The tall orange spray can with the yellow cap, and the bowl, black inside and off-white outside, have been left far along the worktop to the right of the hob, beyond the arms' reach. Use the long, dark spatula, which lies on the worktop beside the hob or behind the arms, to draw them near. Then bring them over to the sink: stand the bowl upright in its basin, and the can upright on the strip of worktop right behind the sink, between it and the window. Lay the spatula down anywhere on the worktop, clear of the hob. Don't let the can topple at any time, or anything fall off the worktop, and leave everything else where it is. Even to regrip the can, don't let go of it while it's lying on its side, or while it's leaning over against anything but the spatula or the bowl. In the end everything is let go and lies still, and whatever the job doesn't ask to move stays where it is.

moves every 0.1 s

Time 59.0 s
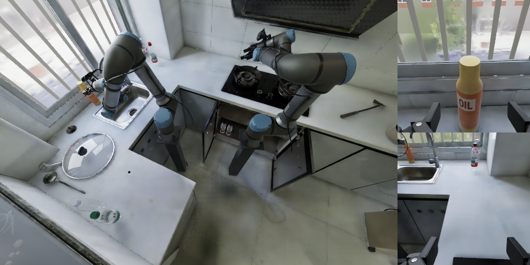C559 R569663513422553532538501592087 L288691468419542541545500589087

L545467478
L545466478
L544467478
L544467477
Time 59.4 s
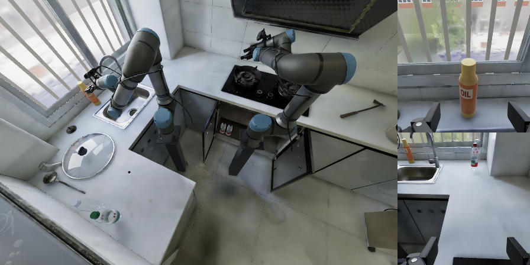C559 R569663513422553532538501592087 L304679459419542541545500589087

L544467478
L545467478
L545466478
L529479486
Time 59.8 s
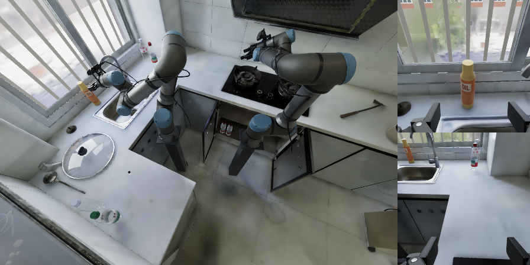C559 R569663513422553532538501592087 L319667452419542541545500589087

L512491494
L500502500
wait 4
R507501505500502500500
R527505519498508498500
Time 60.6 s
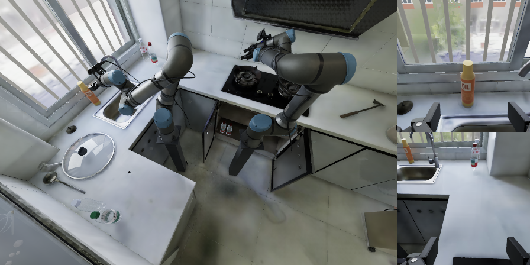C559 R571663514422553533540501592087 L321666451419542541545500589087

R561510540495518496500
R599516557491529493500
R638522563489539492500
R600516541492527494500
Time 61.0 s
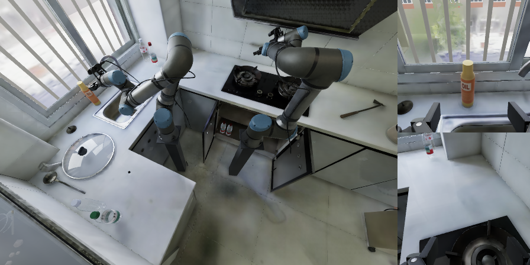C559 R606668532442563551569505572087 L321666451419542541545500589087

R625519535492532495500
R663524527490541495500
R648522523492538495500
R663524501491540496500
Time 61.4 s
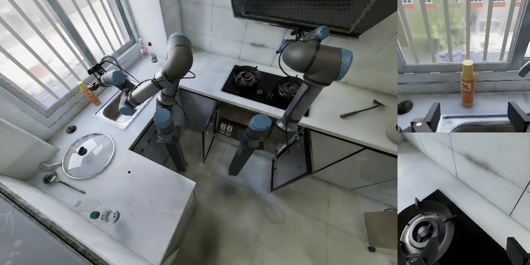C559 R655675541472572563593506535087 L321666451419542541545500589087

R696528476491548496500
R678525476492543497500
R677528448494544497500
R599516464497525498500
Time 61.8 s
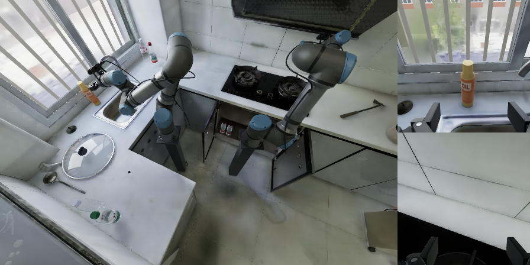C559 R717684530509578562598503483087 L321666451419542541545500589087

R675526418495545497500
R595515448497525498500
R661525395496544497500
R585516436498525498500
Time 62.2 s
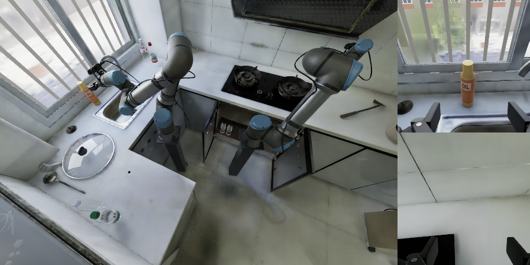C559 R764691503535580549582498443087 L321666451419542541545500589087

R640525376498543497500
R572514427499524498500
R615522367498540496500
R602524352498540495500
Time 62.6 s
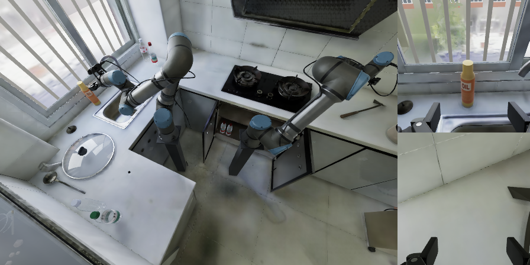C559 R800698465555579527551494414087 L321666451419542541545500589087

R590520368499535496500
R564518380500530496500
R550516386500527496500
R543515397499524496500
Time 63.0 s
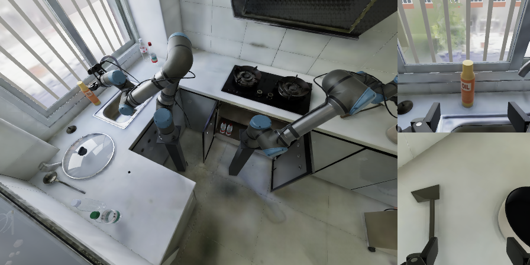C559 R826704418565576502512492401087 L321666451419542541545500589087

R526511426499517497500
R514507454500511498500
R512506461500509499500
R503503489
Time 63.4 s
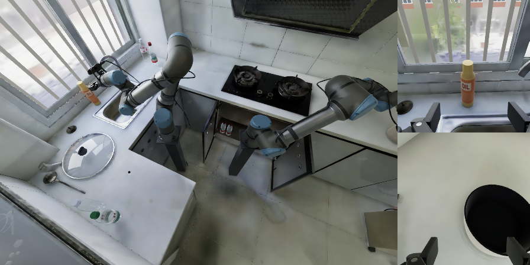C559 R831706402567574493499491400087 L321666451419542541545500589087

R501502499
R501502499
hold
hold
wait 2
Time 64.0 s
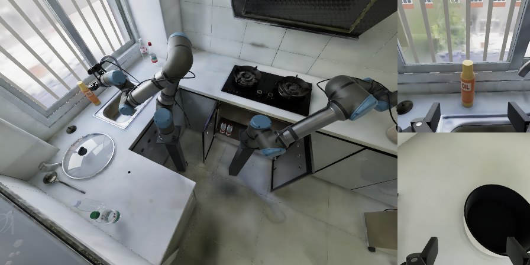C559 R831706402566574493499491400087 L321666451419542541545500589087

R506505500
R520518501
R536536502
R545551502
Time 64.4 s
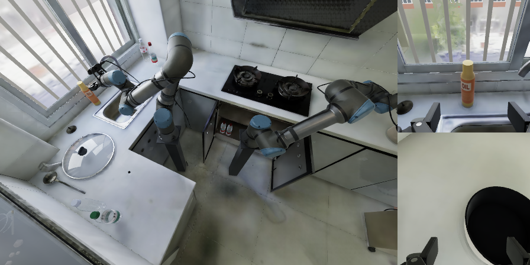C559 R839714402567574492499491400087 L321666451419542541545500589087

R544557501
R535554499
R522538498
R509519499
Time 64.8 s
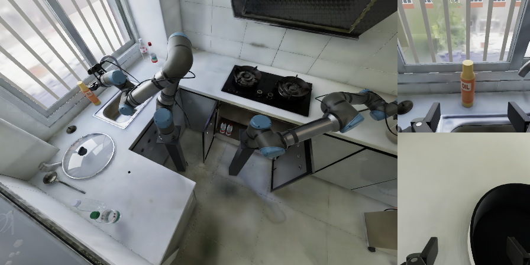C559 R851731402566574492499491400087 L321666451419542541545500589087

R502505500
hold
hold
hold
R500501500500500500460
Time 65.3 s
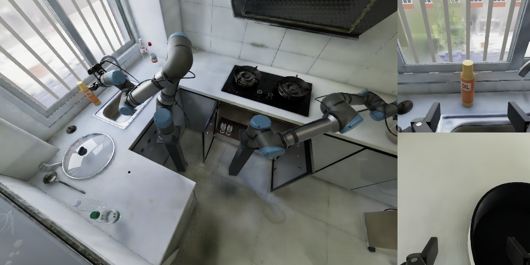C559 R851731402566574492499491400086 L321666451419542541545500589087

R500500500500500500460
R500500500500500500460
R500500500500500500460
R500500500500500500460
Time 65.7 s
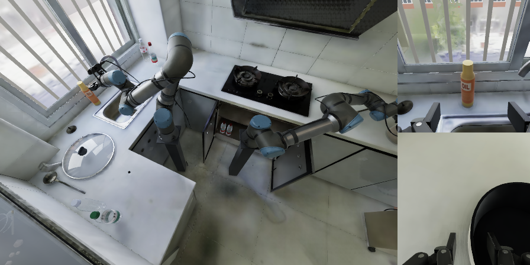C559 R851731402566574492499491400036 L321666451419542541545500589087

R500500500500500500460
R500500500500500500472
R500500500500500500487
R499501500500500500493
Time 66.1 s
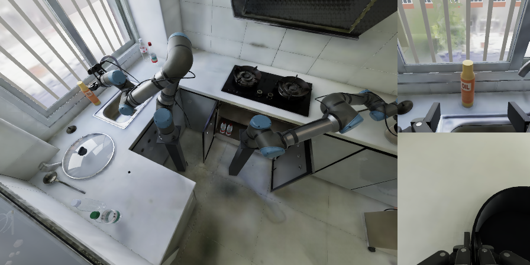C559 R851731402566574492499491400007 L321666451419542541545500589087

R499501500500500500493
R499501500500500500493
hold
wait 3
R499487500
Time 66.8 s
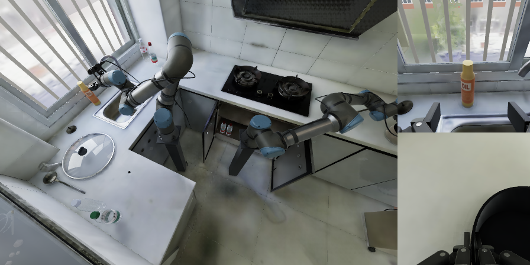C559 R851731401567574492499491400007 L321666451419542541545500589087

R498474500
R488462500
R478457500
R463458501
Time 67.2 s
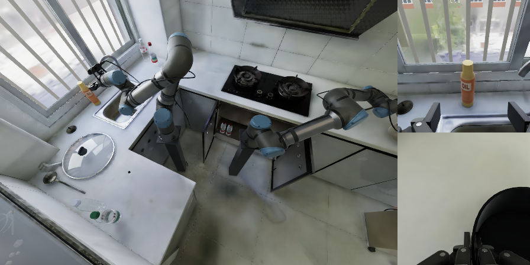C559 R846721401566575492499491400007 L321666451419542541545500589087

R457457502
R452459501
R452458501
R452459501
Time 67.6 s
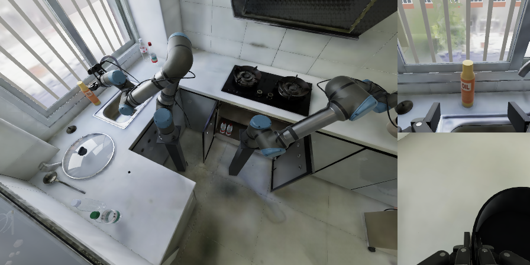C559 R828708401566575492499491400007 L321666451419542541545500589087

R452459501
R452460500
R452460500
R452460501
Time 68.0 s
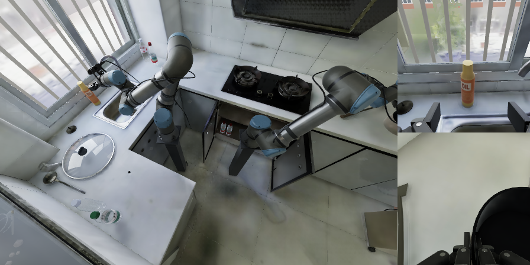C559 R811695401566575492499491400007 L321666451419542541545500589087

R452459501
R469472501
R486486501
R501497501
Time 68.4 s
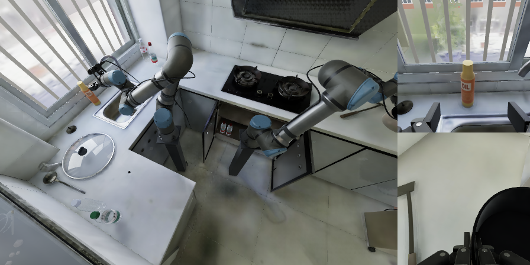C559 R801687401566574492499491400007 L321666451419542541545500589087

R501498501
R501498500
hold
R499498506500498500493
R493498524500495500493
R484498552500489500493
R472497581500484501493
R460496605500478501493
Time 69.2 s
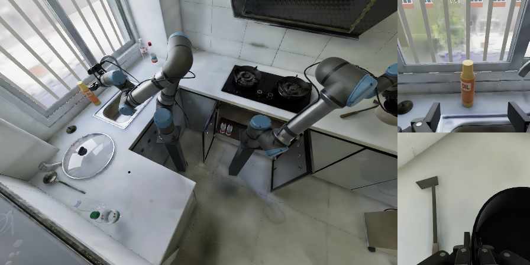C559 R795687421566575502513491401007 L321666451419542541545500589087

R444496624500473502493
R426497638499468502493
R447497592499478501493
R434497595499476501493
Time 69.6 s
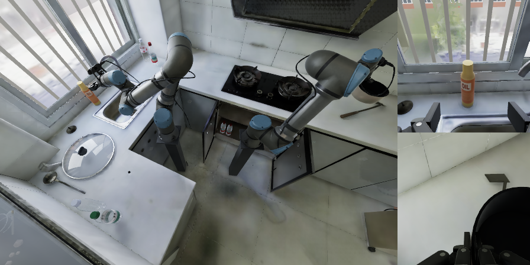C559 R774687462560577522544490411007 L321666451419542541545500589087

R412497607500471501493
R419497597500474501493
R408497591500473501493
R385498594499468501493
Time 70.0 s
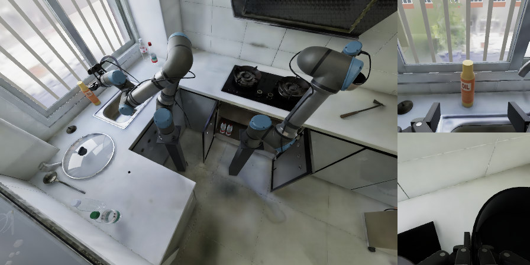C559 R743686497548578540571491431007 L321666451419542541545500589087

R394498585500471501493
R385497574500470500493
R363498569500466500493
R375499562500469501493
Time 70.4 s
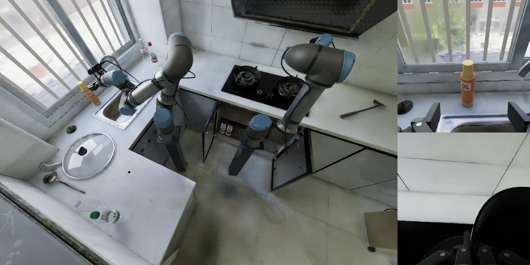C559 R696686527527579555594491467007 L321666451419542541545500589087

R373499546501469501493
R357500536501466500493
R368500532501469500493
R373499515501470500493
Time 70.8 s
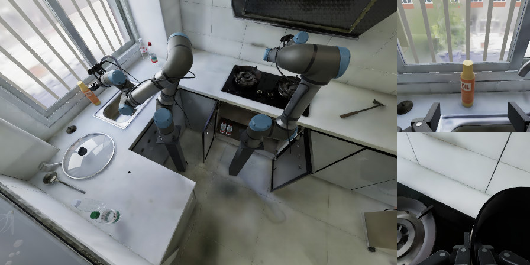C559 R652687539505579562600492503007 L321666451419542541545500589087

R363500502501467501493
R375500501501470501493
R386500488502471501493
R381502477502469500493
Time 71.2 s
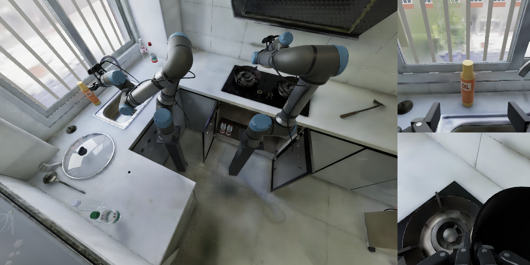C559 R608688538481578560592492539007 L321666451419542541545500589087

R392501478502472501493
R406501471502475501493
R407501461502474501493
R379503443502465501493
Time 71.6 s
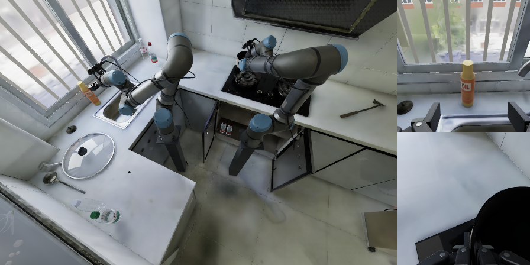C559 R569689526460576550571492569007 L321666451419542541545500589087

R401502443502470501493
R421502447502474502493
R439502454502479502493
R457501465501484502493
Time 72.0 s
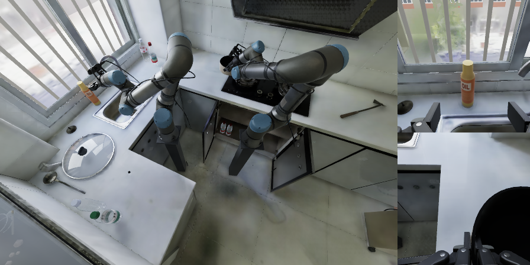C559 R541690508444575537547492588007 L321666451419542541545500589087

R474500478501491501493
R489499490500496500493
R497499497
hold
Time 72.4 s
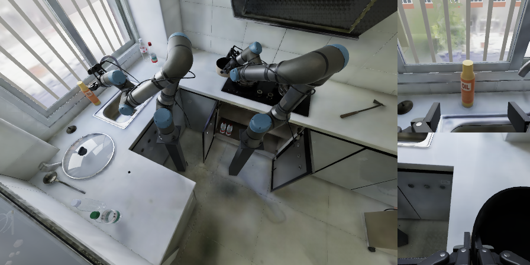C559 R536690504442575533542492591007 L321666451419542541545500589087

hold
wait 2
L500500504
L501500512499504499500
L504500526498508498500
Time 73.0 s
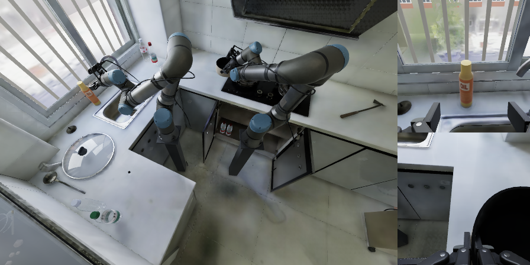C559 R536690504442574533542492591007 L321666453420543542547500588087

L507499541497513497500
L512499556496517496500
L518499568494521496500
L527499579493525495500
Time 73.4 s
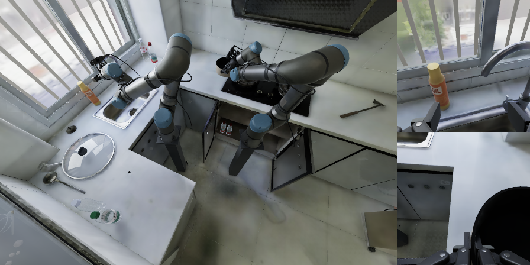C559 R536690504442574533542492591007 L326666473433549556565502576087

L538499589492528495500
L550499595492530495500
L564499601491533496500
L578500602490535496500
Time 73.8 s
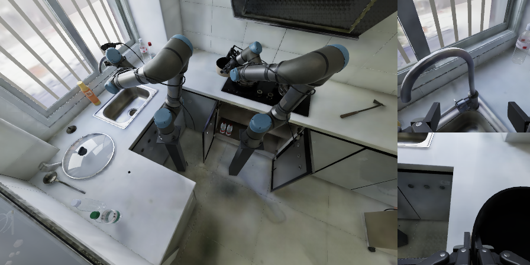C559 R536690504442574533542492591007 L345665508461559571589504545087

L593500600489537496500
L609501596489539497500
L624501588489540498500
L637501577489541499500
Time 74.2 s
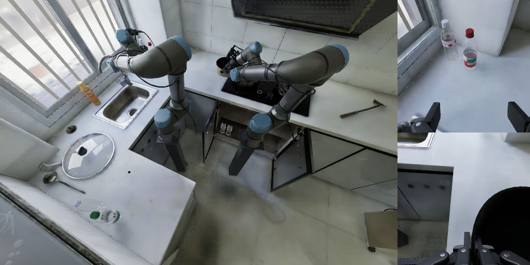C559 R536690504442574533542492591007 L386665541499570571600504498087

L591501545493526500500
L596501536493526500500
L611502530492529500500
L601501526493527500500
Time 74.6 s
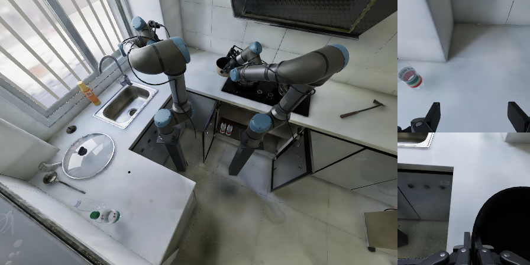C559 R536690504442574533542492591007 L425666555523577560592502461087

L601501515494526501500
L612501507493528501500
L602500506494525501500
L595502496494524501500
